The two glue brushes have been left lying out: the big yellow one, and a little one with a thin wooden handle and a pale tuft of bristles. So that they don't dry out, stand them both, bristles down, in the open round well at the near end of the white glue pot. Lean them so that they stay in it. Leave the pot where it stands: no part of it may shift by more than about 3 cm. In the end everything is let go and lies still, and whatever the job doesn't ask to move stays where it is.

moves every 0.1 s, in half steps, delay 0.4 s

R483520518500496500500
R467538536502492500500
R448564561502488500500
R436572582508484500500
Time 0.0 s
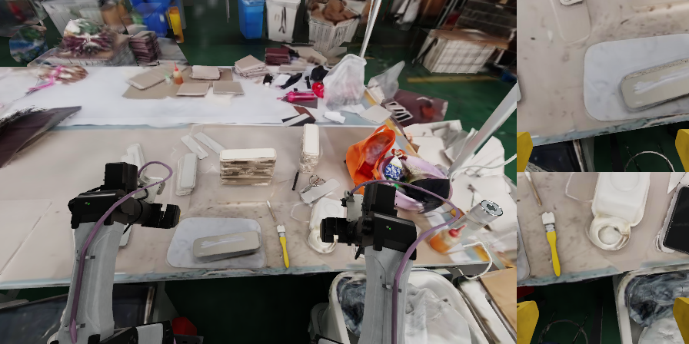C547 R565649329503588547600500495094 L429648339504588548600500491094

R432578599512484499500
R428584612515486501500
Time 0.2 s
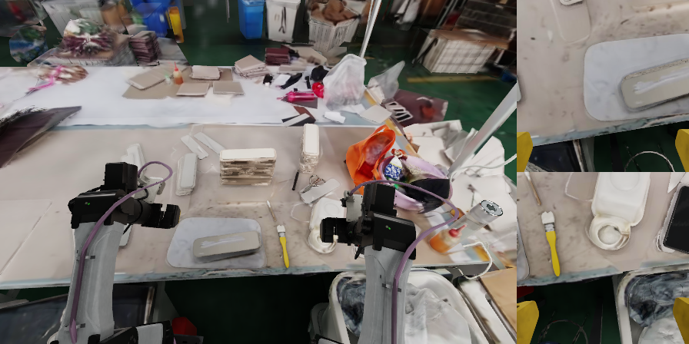C547 R564652329502589545600500496094 L429648339504588548600500491094

R426586619516486500500
R424586621519484502500
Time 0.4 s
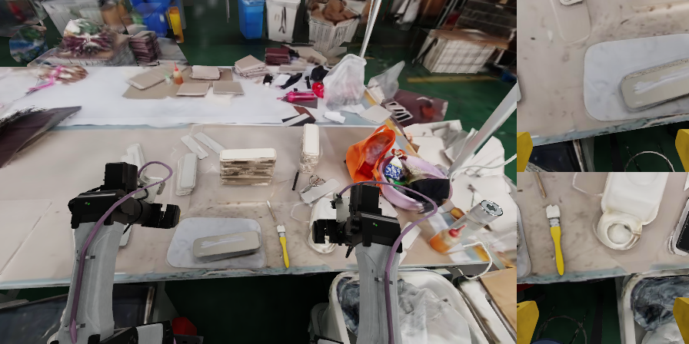C547 R558659333499590544600500503094 L429648339504588548600500491094

R425586623519484502500
R423586623519484504500
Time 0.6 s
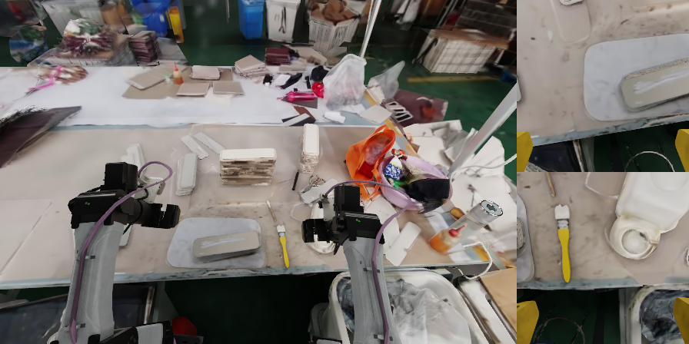C547 R552667340496590543600500509094 L429648339504588548600500491094

R424586621519482504500
R425588617519482504500
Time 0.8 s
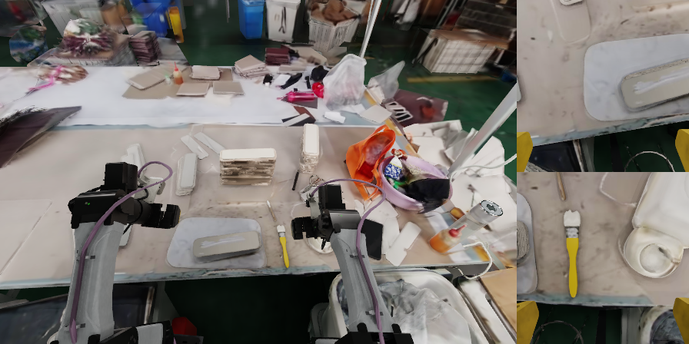C547 R546676347493590543599500514094 L429648339504588548600500491094

R433582605517482504500
R439576595517484504500
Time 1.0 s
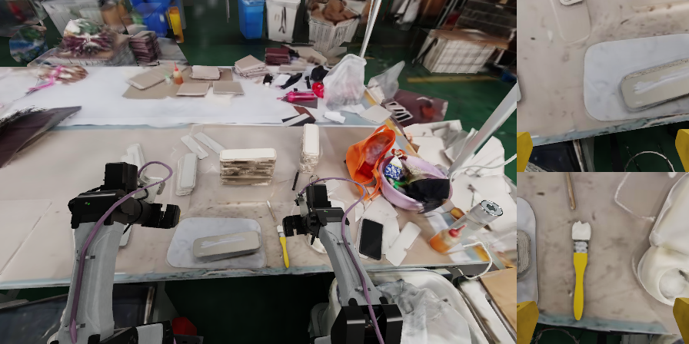C547 R540685355491590543598500519094 L429648339504588548600500491094

R450558581517486504500
R457542573517490504500
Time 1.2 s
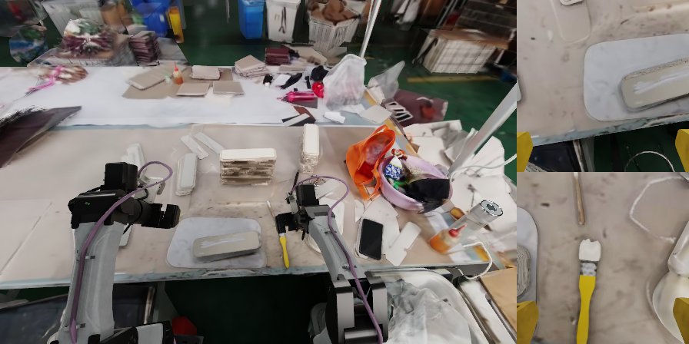C547 R535694363489589544597500523094 L429648339504588548600500491094

R467512556515494505500
R475492542515494503500
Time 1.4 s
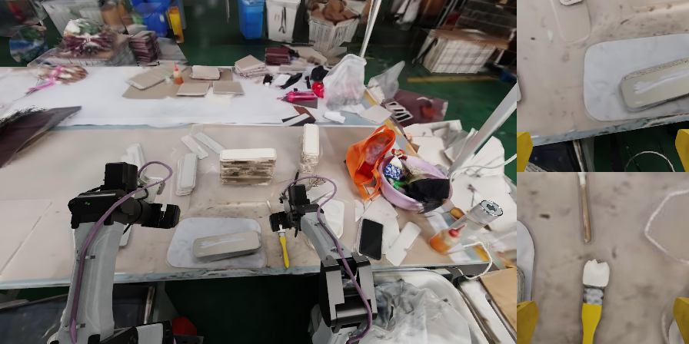C547 R532703369488589544596500526094 L429648339504588548600500491094

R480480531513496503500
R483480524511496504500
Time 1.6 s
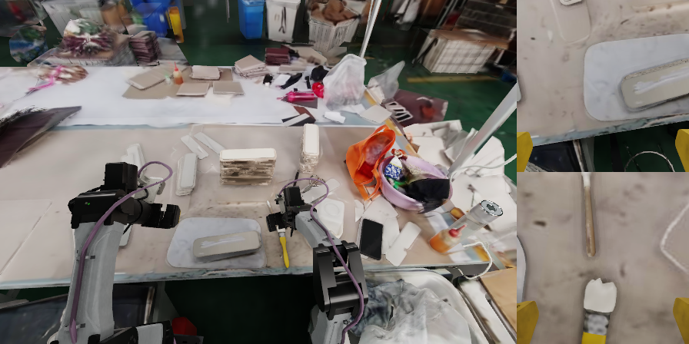C547 R530709373487589545596500528094 L429648339504588548600500491094

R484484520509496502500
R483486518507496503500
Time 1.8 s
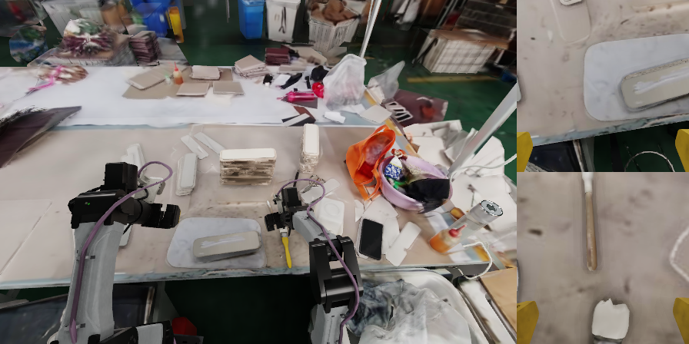C547 R529711375486588546596500529094 L429648339504588548600500491094

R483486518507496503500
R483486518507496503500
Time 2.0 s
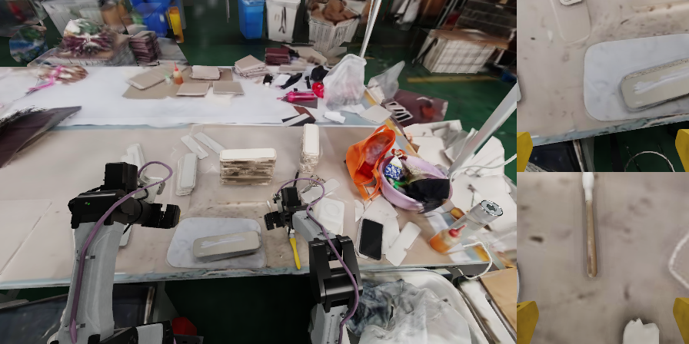C547 R528710376486587547596500529094 L429648339504588548600500491094

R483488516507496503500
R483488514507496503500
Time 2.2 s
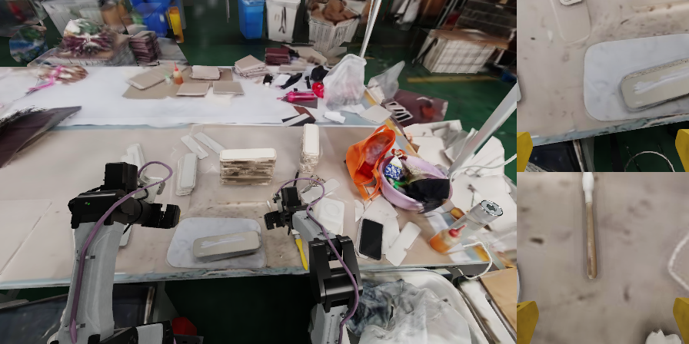C547 R528710376486587547596500529094 L429648339504588548600500491094

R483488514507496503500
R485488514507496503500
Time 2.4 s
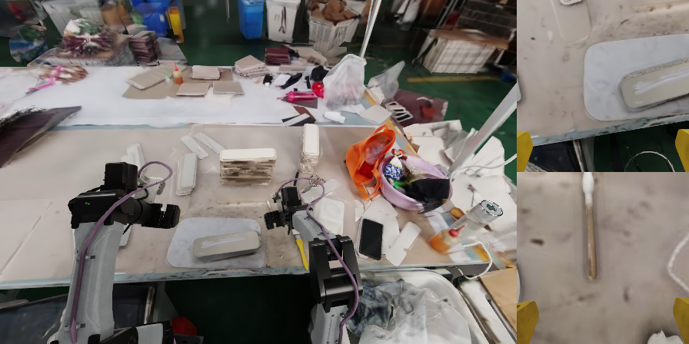C547 R528710376486587548596500529094 L429648339504588548600500491094

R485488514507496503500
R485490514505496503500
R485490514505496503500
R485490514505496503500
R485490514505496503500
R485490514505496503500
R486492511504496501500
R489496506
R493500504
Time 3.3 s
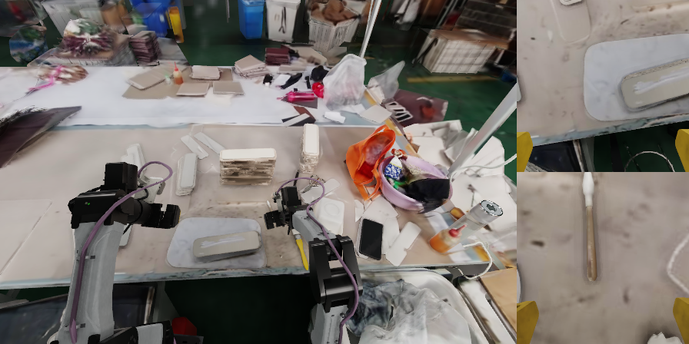C547 R528709377486586548596500529094 L429648339504588548600500491094

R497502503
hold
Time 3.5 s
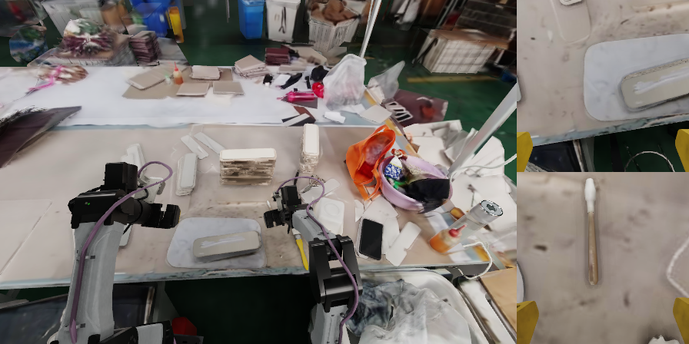C547 R527708378485586549596500529094 L429648339504588548600500491094

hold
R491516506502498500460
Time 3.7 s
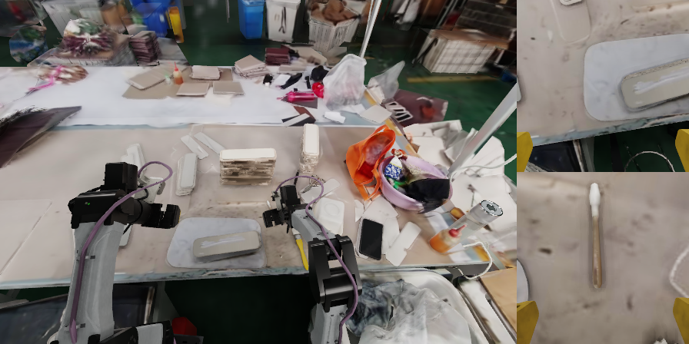C547 R527708378485586549595500530094 L429648339504588548600500491094

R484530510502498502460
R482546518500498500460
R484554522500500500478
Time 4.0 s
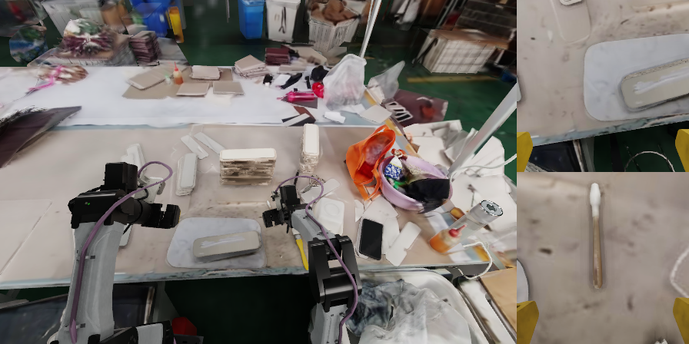C547 R527708378485586549595500530094 L429648339504588548600500491094

R489550525500502500487
R492538528
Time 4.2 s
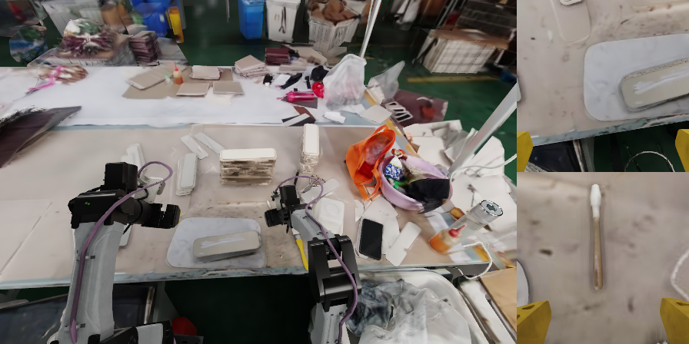C547 R526709379484585550595500531055 L429648339504588548600500491094

R494520528504502501500
R495512526506504501500
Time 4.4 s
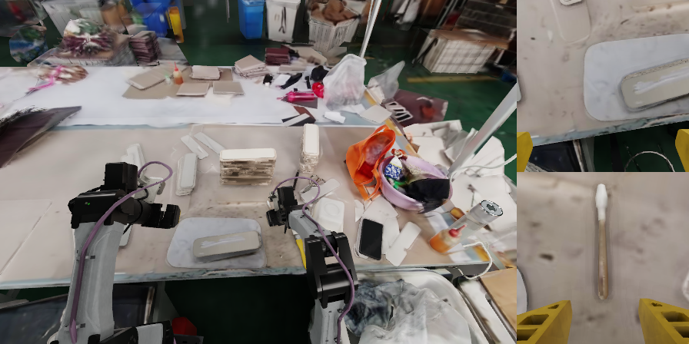C547 R524714380484586548595500532035 L429648339504588548600500491094

R498506517
R500502510
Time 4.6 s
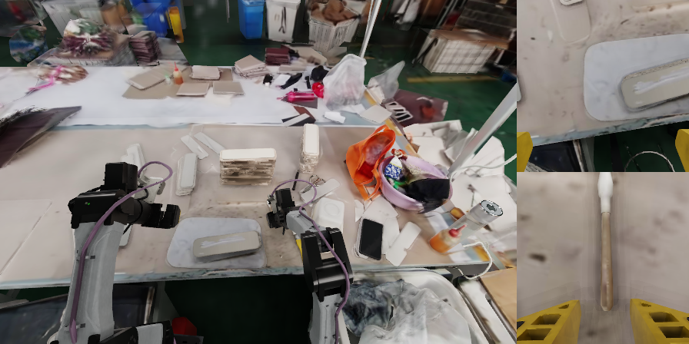C547 R523719381484587547595500532034 L429648339504588548600500491094

R501502506
R503502503
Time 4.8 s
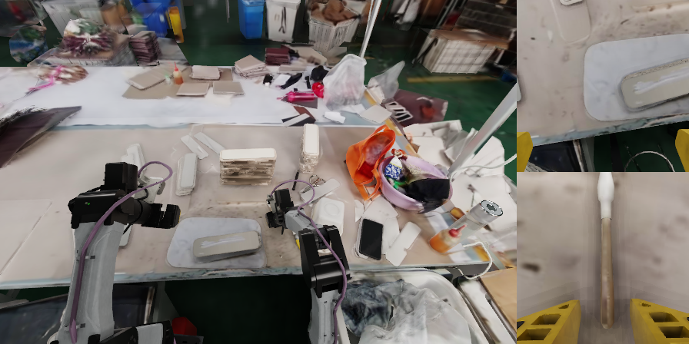C547 R523720383484586548595500532034 L429648339504588548600500491094

R503502503
R503502503
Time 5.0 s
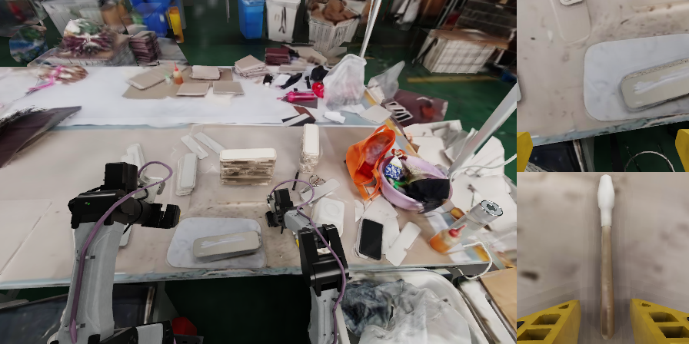C547 R522720384483585549595500532034 L429648339504588548600500491094

R503502503
R504504501
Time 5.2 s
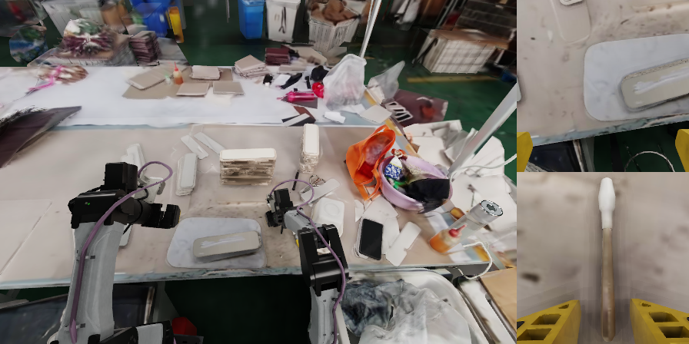C547 R522720384483585550595500532034 L429648339504588548600500491094

R504504501
R504504501
R504504501
R504504501
R504504501
R503512505
R500520510
R500518508
R502516502
R503516495496502499466
R505516493496502499466
R507516492496502499486
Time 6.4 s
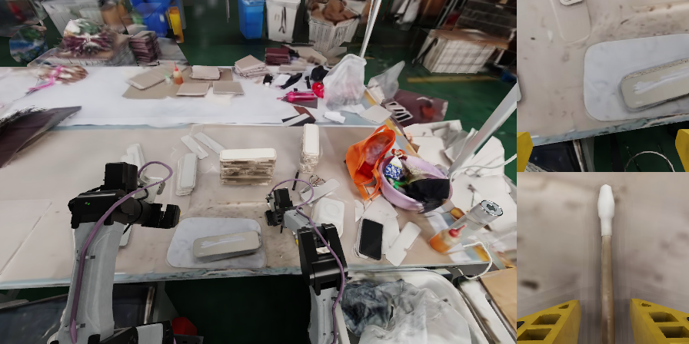C547 R522720386483584551595500532034 L429648339504588548600500491094

R506516490493502497492
R506516490493502497492
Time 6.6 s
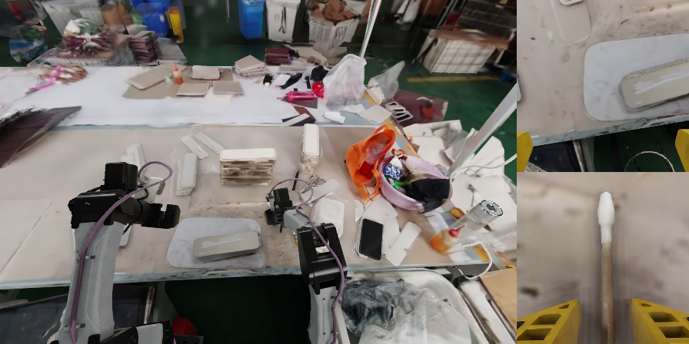C547 R521720386482584551595500532014 L429648339504588548600500491094

R506516490493502497492
R507494486493502497492 L524506499499516506500
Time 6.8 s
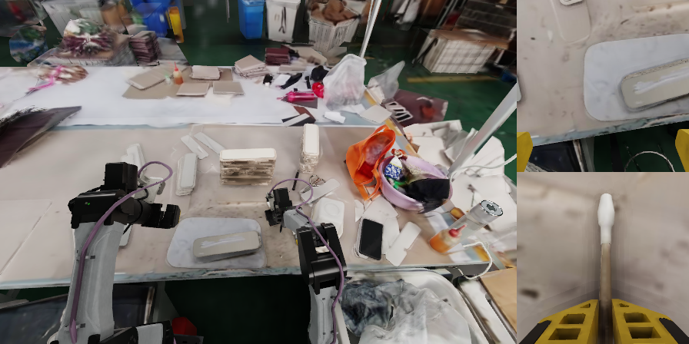C547 R521720387483584552595500532009 L429648339504588548600500491094

R509470484493502497492 L549512497499530513500
R513438477492508502492 L581522495496550519500
R520408469493514508492 L592524492497562525500
R529378463490536521492 L600524490501572531500
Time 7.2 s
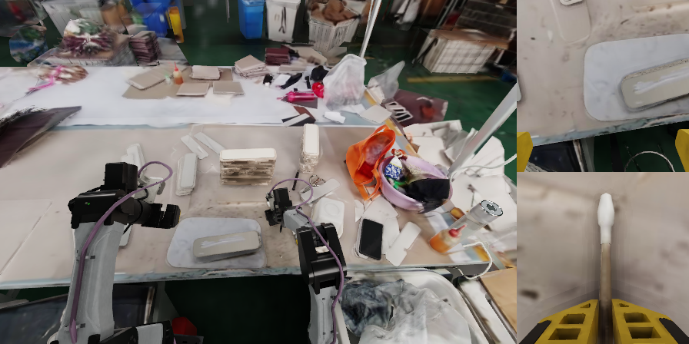C547 R521720387483584552595500532009 L430648339504588547600500490094

R537354465491554533492 L604528489503576534500
R545348463489568541492 L605532493505578534500
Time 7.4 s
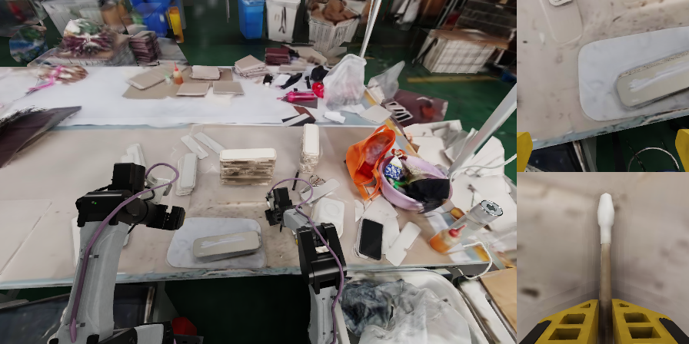C547 R522720386483585549595500532009 L437651339508589545597503478094

R560358454484576547492 L605536495505580534500
R570376444478580550492 L603540502506580536500
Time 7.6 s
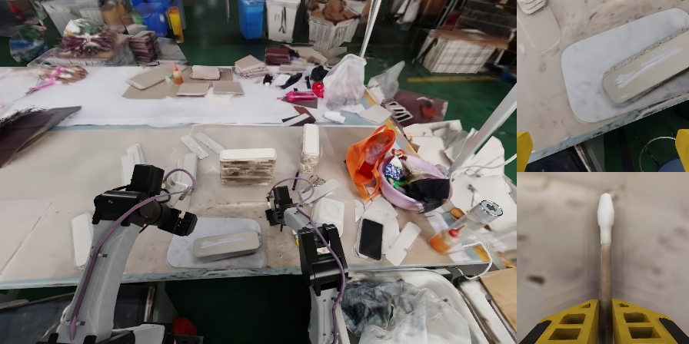C547 R522715383484587547596503527009 L446653338511590542591508459094

R572386437477580552492 L605544503506582536500
R573392433479580552492 L605546503507582533500
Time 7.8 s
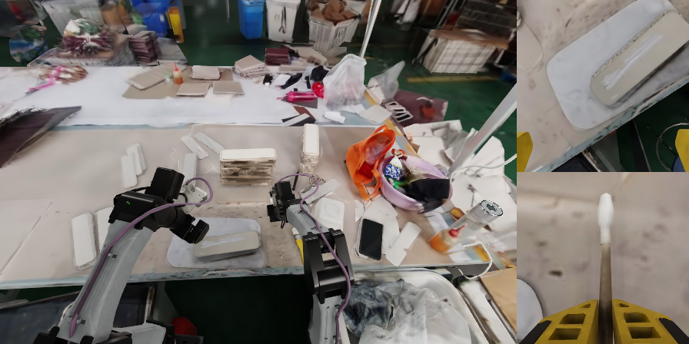C547 R524704382483586549598512514008 L456656337513591539579515440094

R575392430479580552492 L605546502509584533500
R577394430481580553492 L605548502509584531500
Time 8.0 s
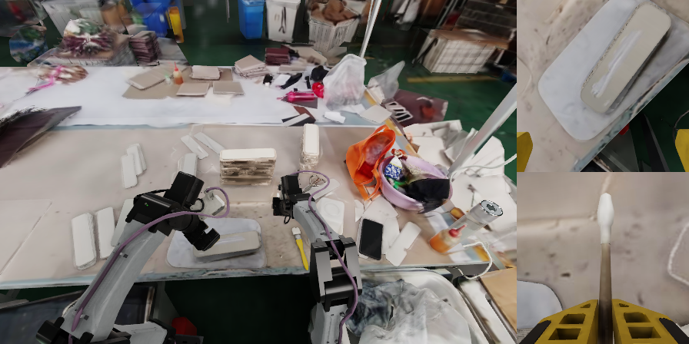C547 R529694380483586549597523494008 L465659336514592537563520425094

R579396429483578553492 L605550502511586530500
R582406427483578555492 L605550503511586530500
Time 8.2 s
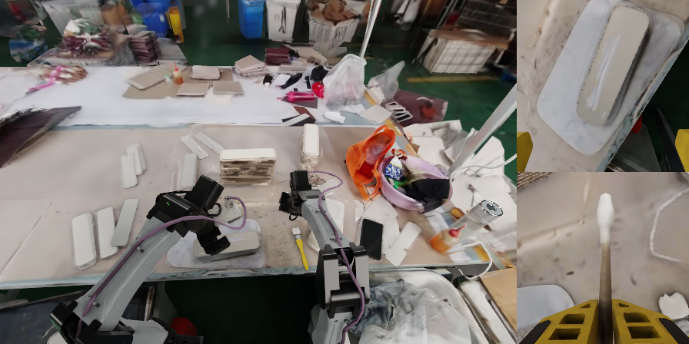C547 R535687376483586548591533473008 L475663336515593534543525413094

R582410427483578555492 L608548505512588528500
R585416428483576555492 L608544507514590526500
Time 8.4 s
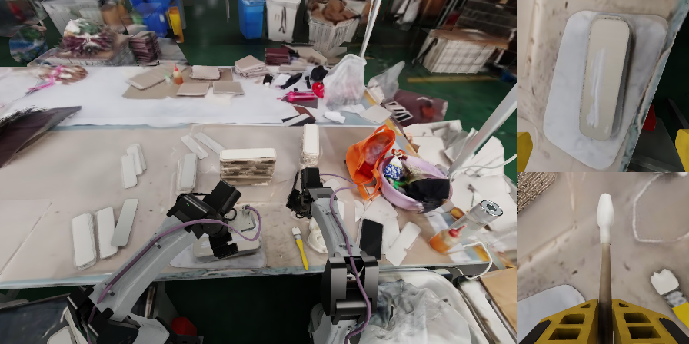C547 R541680373482586548579541455008 L484667335515594531521528406094

R585418428485574554492 L610540508515590523500
R585424428485574554492 L610540508515592523500
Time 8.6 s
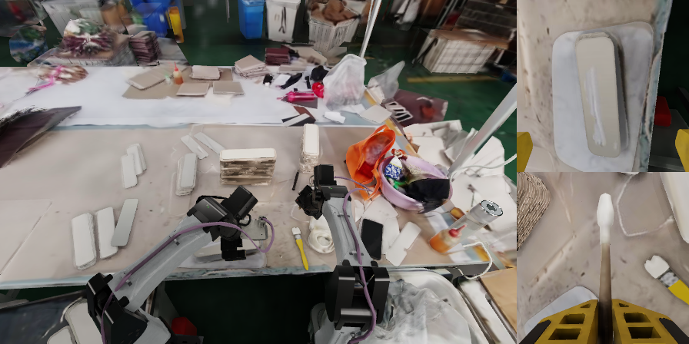C547 R549674369481586548563548439008 L493673335514595529497529404094

R585428428488574556492 L610544507515592523500
R583434432488572556492 L608550507513592524500
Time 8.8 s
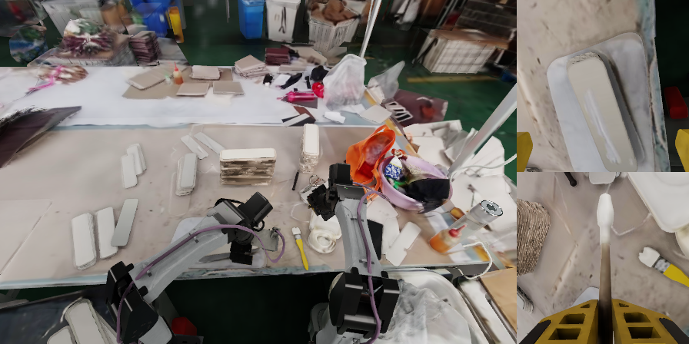C547 R557668365481585549542552426008 L501678334513596526474529408094

R584442436490570556492 L604554506513592524500
R576456446489562552492 L601556504513592524500
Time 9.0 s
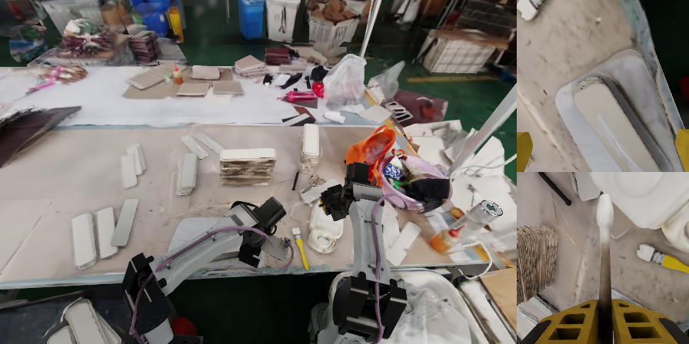C547 R565664362480584550520554418008 L510682334514596525452529417094

R568476456489556552492 L599558503513592524500
R552494468488546546492 L593558504513578520500
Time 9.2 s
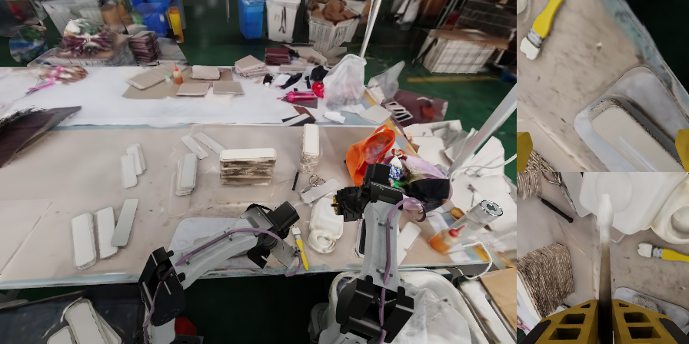C547 R574659358480583552497553415008 L519687335514596525433527431094

R543500474489538541492 L587558503510564516500
R520496481494524528492 L571552505506540511500
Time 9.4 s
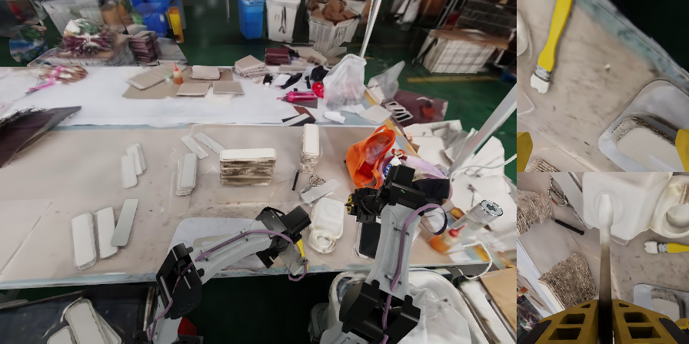C547 R582653354481580556476552418008 L528693335514596524418525448094

R505494485496514519492 L561548505504524507500
R493494485499506513492 L535528502501512504500
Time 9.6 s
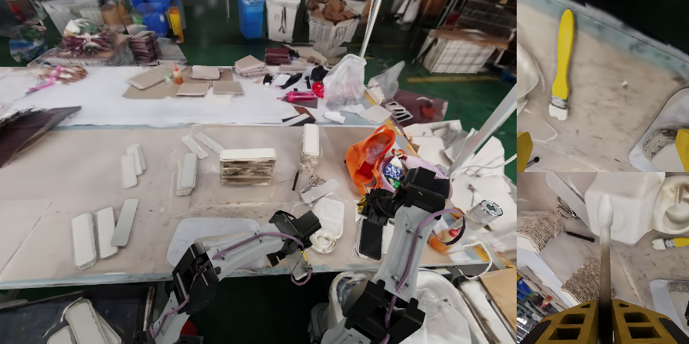C547 R588653352480580557459546421008 L536698335514596524408522467094

R493494487498504509492 L516512500501506504500
R494494489499502506492
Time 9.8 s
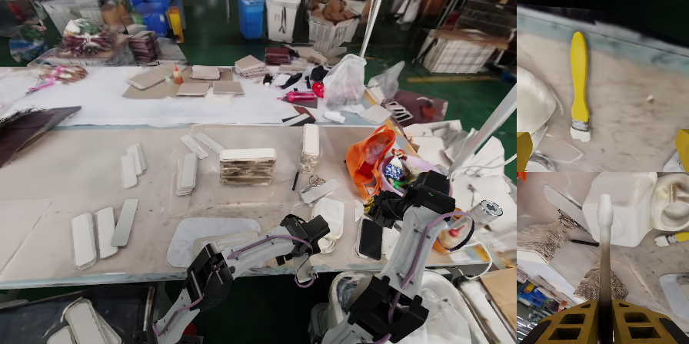C547 R592653351479579557450542424008 L543703336515596523404520479094

R495494489
R495496489 L497502497
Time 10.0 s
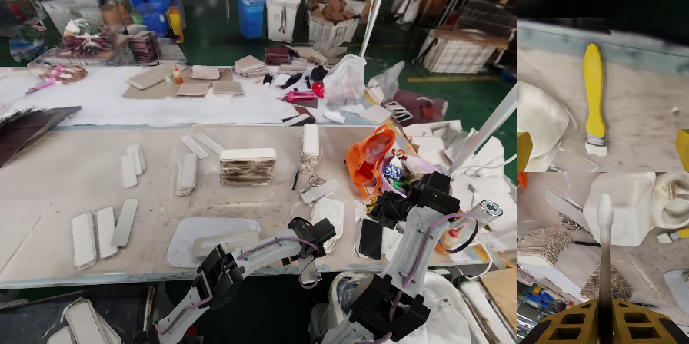C547 R592653351478579557448540425008 L547707336515596523403519483094

R495496489 L497502495
R495496489 L497504495
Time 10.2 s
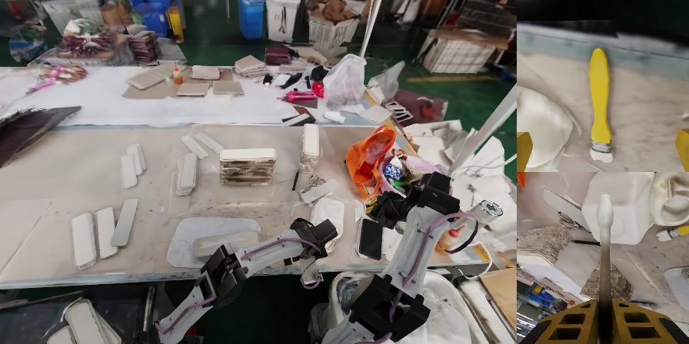C547 R592653351478579557447540425008 L547707337515596524403520483094

R495496489 L497504495
R495496489 L499504494
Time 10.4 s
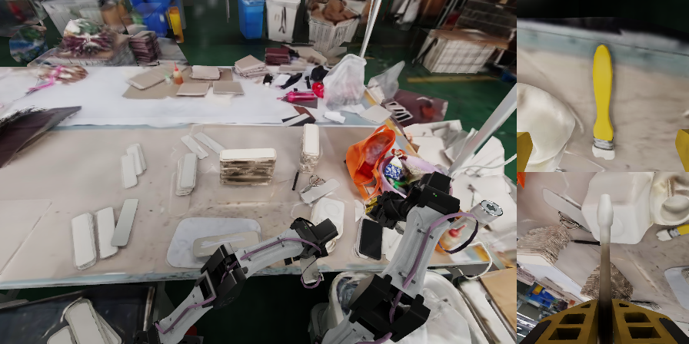C547 R591653351477579557447539425008 L547706337516596524403520483094

R495496489 L499504494
R495496489 L499504494
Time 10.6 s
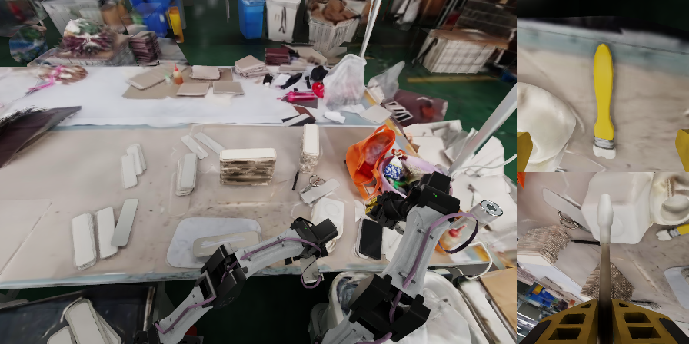C547 R591653351477579557447539425008 L548706337516596524403520484094

R495496489 L497504497
R495496489 L497504497
R498496490 L497504497
R498496490 L497506497
R498496490 L497506497
R498496490 L504520499498502509460
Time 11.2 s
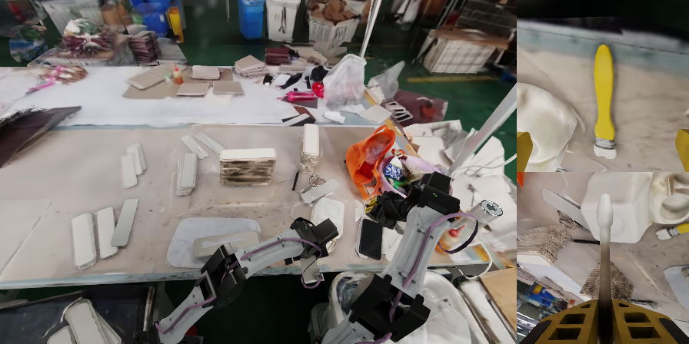C547 R591653351477579557447539425008 L548706337516596524403520484094

R498496490 L510534500497502513460
R498496490 L511550504496502517466
R498496490 L500562502495502522487
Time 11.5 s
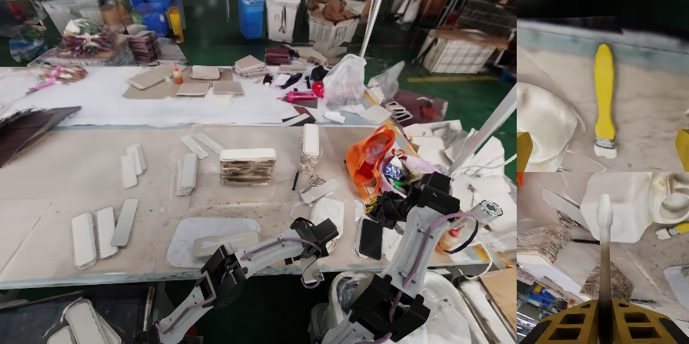C547 R591653351477579557447539425008 L548706337516596524403520484094

R498496490 L490558500494502520493
R498496492 L486550501495500513500
